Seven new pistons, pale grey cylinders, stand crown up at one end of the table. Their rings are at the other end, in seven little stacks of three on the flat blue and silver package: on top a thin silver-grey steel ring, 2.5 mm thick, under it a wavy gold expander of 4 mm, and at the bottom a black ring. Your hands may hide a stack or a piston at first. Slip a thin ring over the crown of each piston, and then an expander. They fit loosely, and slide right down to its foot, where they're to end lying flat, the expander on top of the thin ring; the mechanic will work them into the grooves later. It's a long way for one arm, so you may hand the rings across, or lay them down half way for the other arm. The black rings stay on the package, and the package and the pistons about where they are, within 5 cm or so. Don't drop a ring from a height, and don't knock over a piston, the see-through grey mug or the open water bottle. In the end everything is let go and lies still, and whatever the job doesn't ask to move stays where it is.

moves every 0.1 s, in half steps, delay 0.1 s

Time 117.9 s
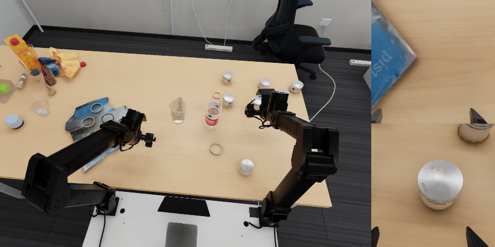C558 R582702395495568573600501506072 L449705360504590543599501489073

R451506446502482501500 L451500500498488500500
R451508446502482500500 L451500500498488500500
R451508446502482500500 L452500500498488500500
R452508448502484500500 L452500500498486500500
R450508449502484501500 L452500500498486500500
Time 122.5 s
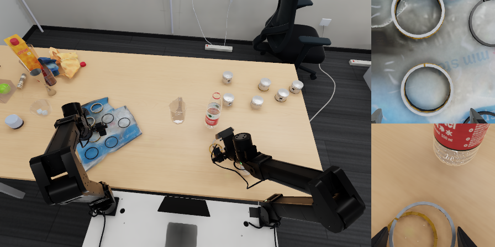C558 R538708354462564566587501550057 L398704364483590539592500540073

R553494536504504501490
R549490539506502500490
R548488543506502500490
R547488546507502502490
R545490548507502502490
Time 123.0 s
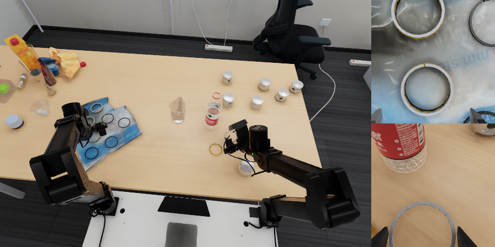C558 R552707363466563570590501544057 L398704364483590539592500540073

R544488549509502502490
R541486554509504502490
R537486556509504502490
R532484560509504502490
R530484560509502502490
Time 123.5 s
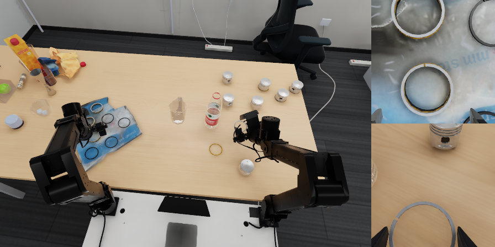C558 R564705376470559575593500537057 L398704364483590539592500540073

R525484564507502502490
R521484565507504502490
R519484567507506502490
R517484568507506502490
R516484568507506502490
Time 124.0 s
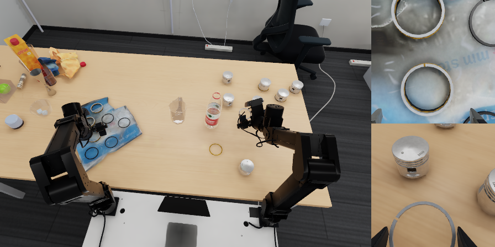C558 R570703392473555579594500533057 L398704364483590539592500540073

R512486569507508502490
R508488570507508502490
R504488571507508502490
R496488571507506502490
R491488570507508502490
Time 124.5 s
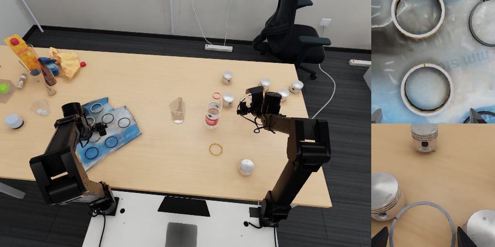C558 R572701411477551583596500526056 L398704364483590539592500540073

R485490570507508502490
R483492570507508502490
R478494568504508501490
R476494566504508501490
R473496565505508503490
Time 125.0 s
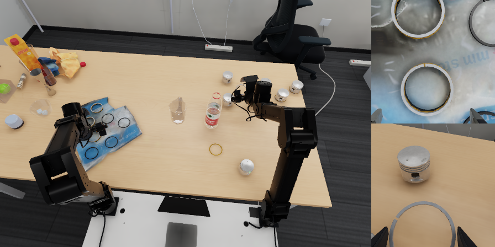C558 R568700426482547586598500521056 L398704364483590539592500540073

R473500563505508503490
R470502561505508503490 L498510509
R471500555504508501490 L494516518
R478500537 L494512518
R483498531500504502490 L496510516
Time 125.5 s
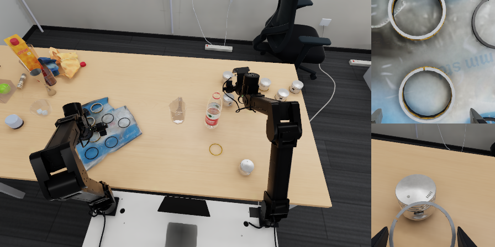C558 R562701441487543589599500515056 L397706365483591538592500540073

R487498530502504501490 L497512513
R486498526 L498514509
R485500522 L500514506500502502500
R488496519500502502490 L499512504
R493498512 L499508502
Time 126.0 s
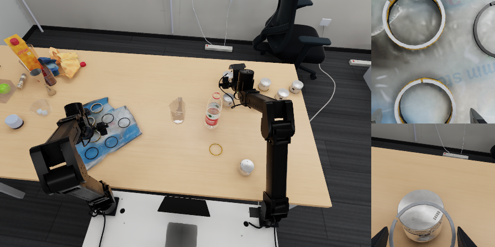C558 R559701448488542590599501513056 L397709367483591539592500539073

R495504505 L498508500
R497508505 L498510500
R497510505 L500514500
R495508505 L500514500
R495500505 L500508500
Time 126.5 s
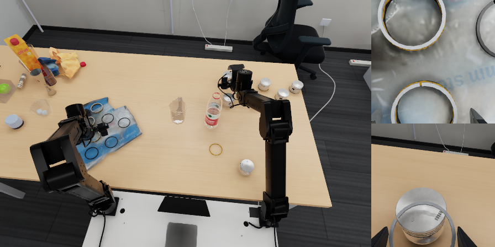C558 R558704448488543590599501512056 L397711367483591539592500539073

R497492505
R497488505
R497488503
R497490503
R497490503
R497492503
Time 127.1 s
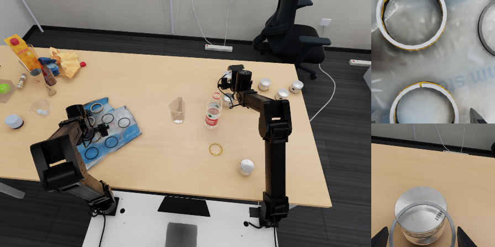C558 R558705449488542590599501512056 L397712367483591539592500539073

R499494502
hold
hold
hold
R499502504
R499504511
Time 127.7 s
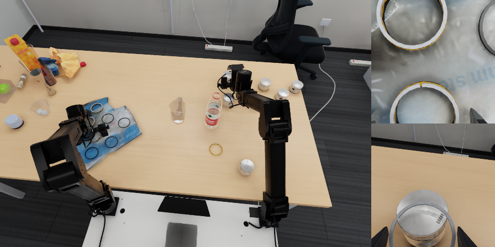C558 R558704449488541590599501512056 L397712367483591539592501539073

R497508513
R497514511
R496516509
R494516510
R496514509
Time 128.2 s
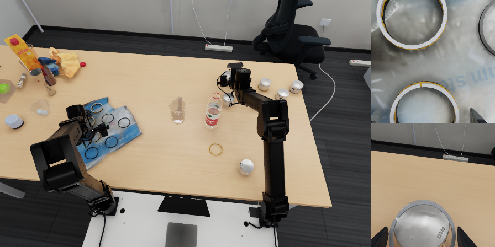C558 R557704453488540591599501512056 L397712367483591539592501539073

R498512507
R499510502
R500510500
R500510500 L500500500500500500473
R500510500 L500500500500500500473
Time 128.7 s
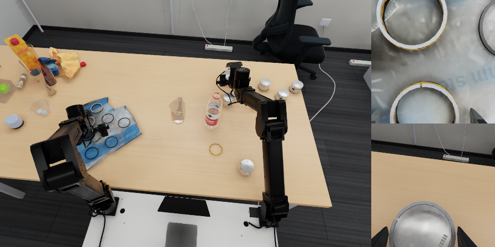C558 R557705454488540591599501512056 L397712367483591539592501539061

R500510498 L500500500500500500485
R500510498 L500500500500500500489
R498508500493500498490 L500488500500500500489
R499506504491500498490 L500476500500500500489
R499508502485500498490 L504466501500504500490
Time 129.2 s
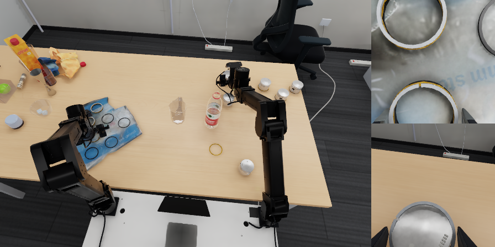C558 R557705455489543589599501512056 L397710367483590539592501539058

R500510502481500497490 L510464499500508500490
R500514500479500497490 L524474496500512498490
R500520498476500496490 L532484496500512498490
R501522496479500497490 L538490496500512498490
R500520494483500498490 L538494494500512498490
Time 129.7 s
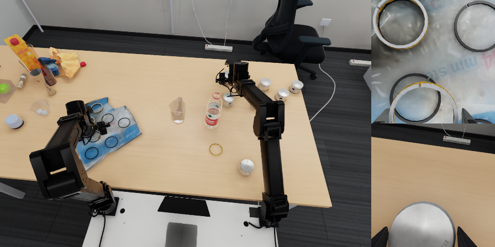C558 R557707456490555583599501512056 L401705367485590541594501533058

R501520496489500499490 L539498492498510499490
R500520498494500500490 L537500492498510499490
R500514498498500499517 L537500492500510498490
R500506498498500500517 L535502493500508500490
R500488498500500500512 L538502494500508500490
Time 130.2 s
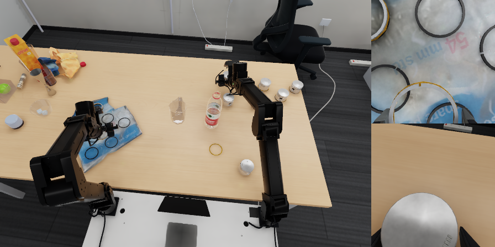C558 R557711455490560579599501512071 L411704366490590542598501522058

R500474498 L536500495500508498490
R504450491500496500500 L534500495500510498490
R507424486502494500500 L535502493498510499490
R520432466502492500500 L537502492498510500490
R531462444500492500500 L535502493500508500490
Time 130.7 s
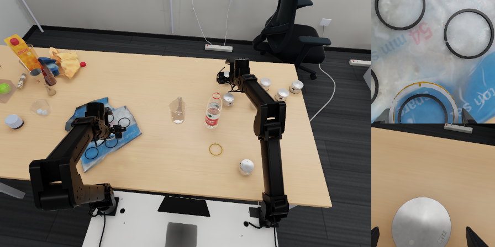C558 R558703452489561579599501513072 L419704365494590543599501513058

R533484436500492500500 L535502493500508498490
R534482440502490500500 L534502495500508498490
R533478442504490499500 L536502495500508500490
R532482440504490499500 L536502495498508500490
R525486438504490499500 L534500495500508500490
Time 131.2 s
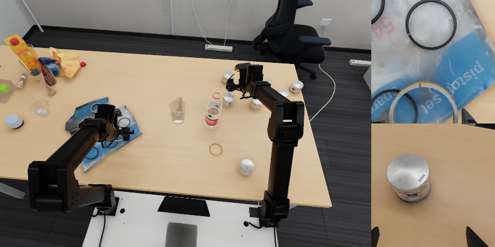C558 R566701436485563576598501518072 L428705364497590543600501504058

R523486438504490499500 L534500495500508500490
R519486437504490501500 L534502495500508500490
R517486436504490501500 L534502495500508500490
R512488433504490499500 L534502495500508498490
R507488432504490499500 L534502497500508498490
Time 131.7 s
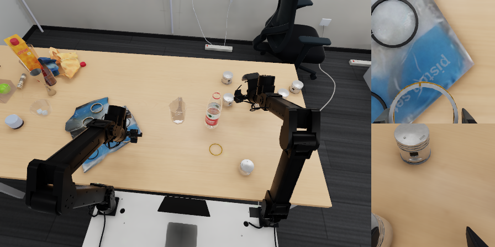C558 R572700419480564575597502524072 L437705363501590543600501495058

R503490431502488500500 L536502497500508500490
R499492432502488500500 L536502497500508500490
R495492431502490500500 L535500499500508500490
R490492430502490500500 L535500501500508500490
R486492431502490500500 L535498501502508500490
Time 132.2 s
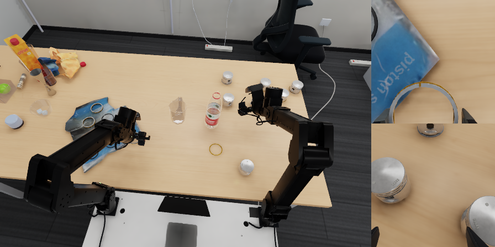C558 R572699401476564573595501531072 L446706361505591542599501486058

R484494432502490500500 L535498501502508500490
R480498431500490500500 L535498501502508500490
R474500432500490500500 L535498501500510500490
R468502432500488500500 L535498501500510500490
R466506432500488500500 L537500499500508500490
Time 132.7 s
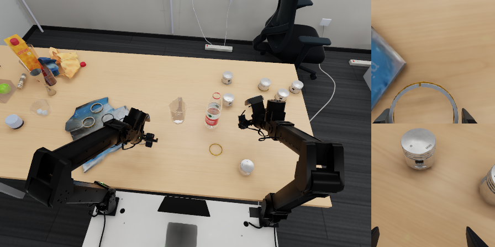C558 R568699384472564571593501536072 L454706361509591541597501477058

R463510435500490500500 L537500499501508498490
R459512438498490500500 L537498501501508498490
R459514445500492500500 L537498501502508500490
R457516445498494500500 L537498501502508500490
R455518447498494500500 L535498501500508500490
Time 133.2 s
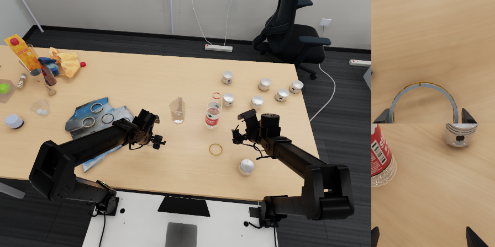C558 R558702367466565568590501544072 L464707359513591540595501468058

R455518452500494500500 L537498501500508500490
R453520452500494500500 L537498499502510500490
R451518455500494500500 L537500499501510498490
R455516460500496500500 L533498502501508498490
R463516468498496500500 L532498502500506500490
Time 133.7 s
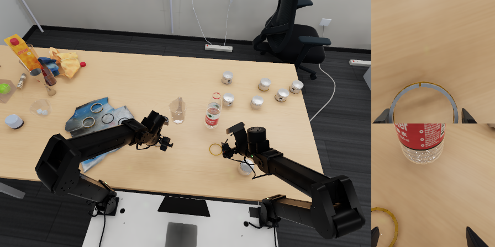C558 R547706356463566565587500550072 L472707359516591539592501461058

R471512474 L525498500500506500490
R482506486 L515500500
R487506489500500502500 L511500501
R484506487 L513498503502502500490
R484506486500498500500 L513496503
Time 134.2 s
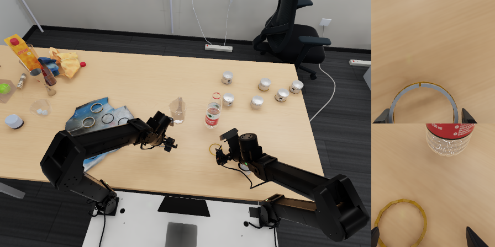C558 R541709351461566564586501551072 L476707358517591539590501457058

R487504489 L511496503500502498490
R489504490 L509498502
R490506492500498500500 L511498501500502500490
R490506492 L510500499
R489506490 L510498499500502500490
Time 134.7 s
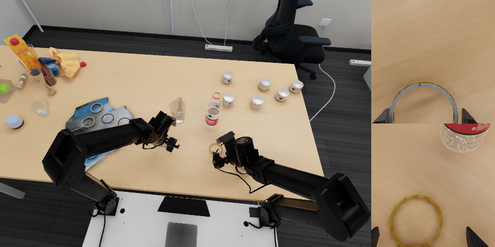C558 R538710348460566563585500553072 L479707358518591538589501455058

R494504493 L505498503
L503498503
hold
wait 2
R492514510
R485526520
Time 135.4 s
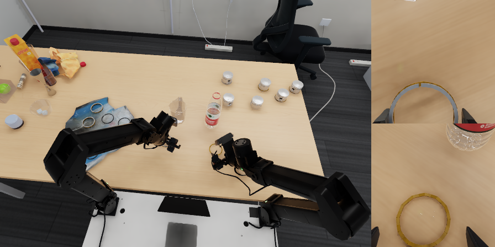C558 R536712348460567563585501553072 L479707359519590538589501454058

R486524518500502502500
R489516515503504503500
R494508510502504501495
R499502504502502501495
hold
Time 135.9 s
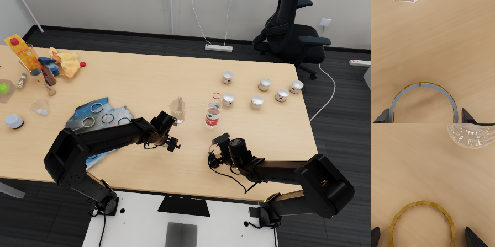C558 R534716350461566564586501552070 L479707359519590538589501454058

hold
hold
hold
R502502500500500498478
R502502500500500498478
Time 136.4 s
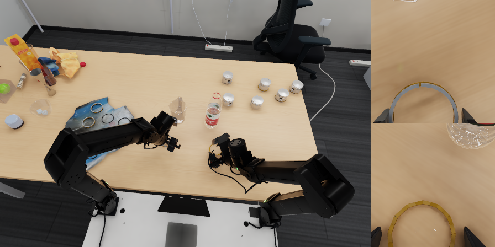C558 R535716351461566564586501551063 L479707359519590538589501454058

R500502498500500498488
R500502498498500500489
R500502498498498500489
hold
R500500498
R500488498
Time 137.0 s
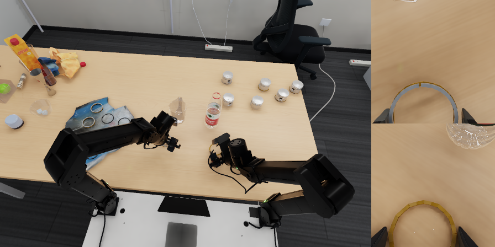C558 R535716351461566564586501551058 L479707359519590538589501454058

R501476498
R511460512502502501490
R524450523507506502490
R540456533507508502490 L514500498500504500490
R547466539506506500490 L528502497500508500490
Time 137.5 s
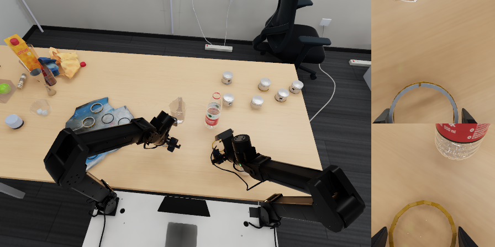C558 R539708354463565566588501548058 L480707359519591538589501454058

R550472541506504500490 L538502494500512500490
R550472543509504502490 L538502494500512498490
R551472545509504504490 L540500496501512498490
R549470547509504504490 L542500495501512498490
R546470550509502502490 L543500497501512498490
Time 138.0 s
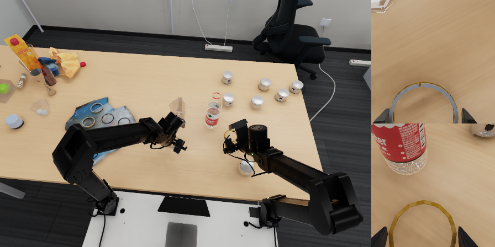C558 R553704364467562571591501542058 L489708357521591536585501447058

R545472553509502502490 L541500498500512498490
R541474554509504502490 L540500496500514498490
R538474558509504502490 L542500493500514498490
R535472563511504501490 L542500493500514498490
R533470566511504503490 L542500493500514498490
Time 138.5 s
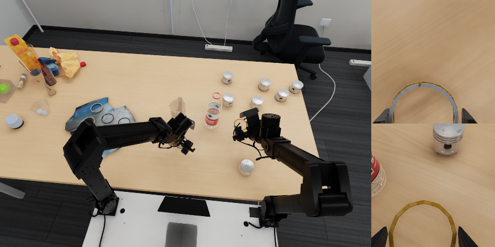C558 R562700375470560574593501537058 L497708357524591535580501441058

R530470569511504503490 L540500494500514500490
R525470572511504501490 L539502492500514500490
R521472573511506501490 L539502492500514498490
R519474574511506501490 L539502492500514498490
R518476576511506501490 L541500491500514498490
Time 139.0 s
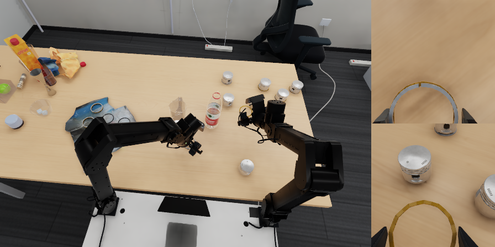C558 R569697392473556578595500532058 L507709356528591532574501433058

R516476577511508503490 L541500491500514498490
R512478578511508503490 L539502492500514500490
R508480579511510501490 L539502492498514500490
R502482578511510501490 L539502492498514500490
R493484576511508501490 L537500491498514499490
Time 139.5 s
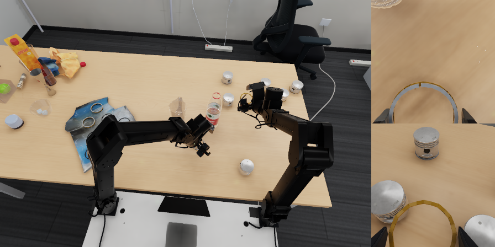C558 R572695408477553582596500527058 L515709355530590530568501427058

R489488577511508503490 L537502491500514498490
R485490576511508503490 L539502490500514500490
R480494573511508501490 L541502491498514500490
R477494572513508501490 L539500492498514500490
R475496572513510503490 L537502491498514499490
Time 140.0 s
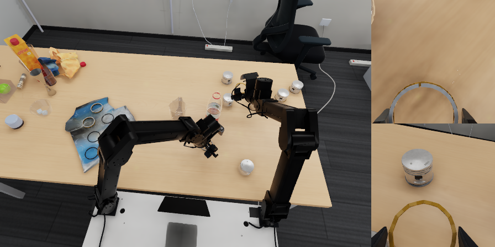C558 R567698427482549585598500521058 L525710355533591527561501421058

R475494572511510503490 L538502488500514498490
R472494569511510503490 L539504490500514500490
R474496560511508501490 L535504491500514500490
R482496542509506502490 L523504492498510500490
R487490536507506502490 L514508492498508499490
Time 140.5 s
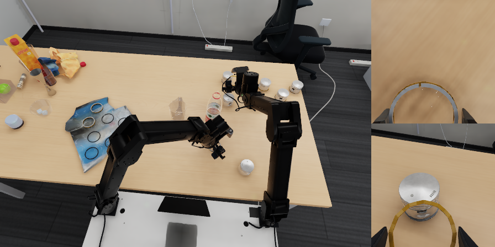C558 R560702441486546588599500516058 L533711354535591524554501416058

R489486538509506502490 L511512493498508499490
R488490532506504500490 L511512495500508498490
R488494526504504501490 L509510496500508498490
R491490521504504501490 L509506496500508498490
R494488516507502502490 L507504496500506498490
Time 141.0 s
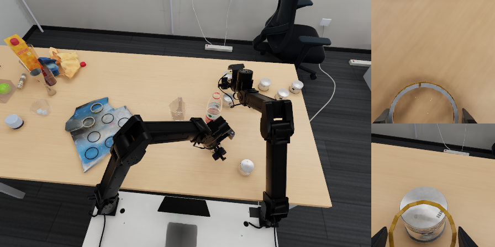C558 R558703447488544589599500513058 L534713353535591522551501414058

R497492513 L505506497
R501496510 L505506497
R501494510506502500490 L505512497
R501492512506502500490 L503512497
R501488510506502500490 L503506495
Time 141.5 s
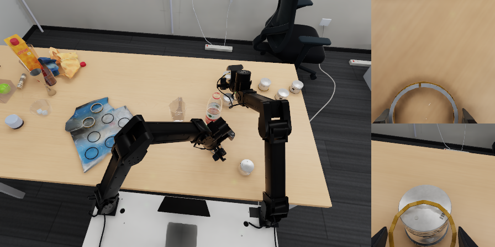C558 R557706449488544589599501513058 L534715353536591522551501414058

R500482508506500500490 L503502495
R501482506506500500490 L503500497
R501484506506500500490 L503500497
R501484506506502500490 L503500495
R501482506506502500490 L503500497
R501486504 L503500497
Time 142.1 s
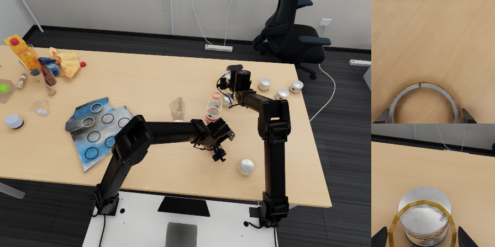C558 R557705449488543589599501513058 L534716353536591522550501414058

R500490502
R500492502
R500494502
R500494500
R500496500
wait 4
R498500509 L500500500500500500516
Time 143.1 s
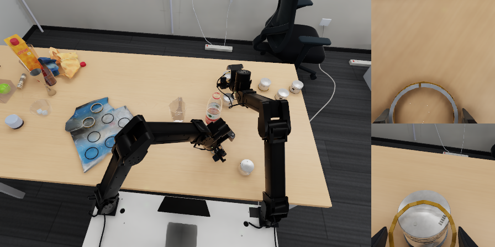C558 R557704449489542590599500512058 L535716353537591521549500413058

R498504515 L500500500500500500516
R498512517 L500490500500500500511
R498530515 L500480500
R497528511494500500490 L496462501500494500500
R498522509 L492448502500488500500
